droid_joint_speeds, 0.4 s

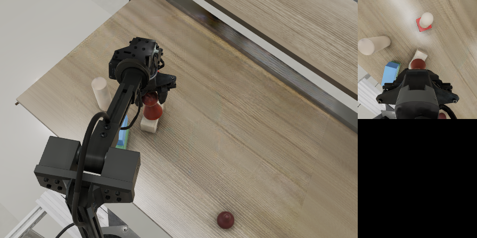R joints 30 7 18 -2 64 -23, 269 147 99, 0 0 -100, 79 -62 0, 31. Camera 7 -146 833, 32 27 -91, 65 -76 0

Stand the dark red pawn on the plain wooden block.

[0.01, 0.07, 0.04, 0.03, -0.14, -0.01, 0.51]
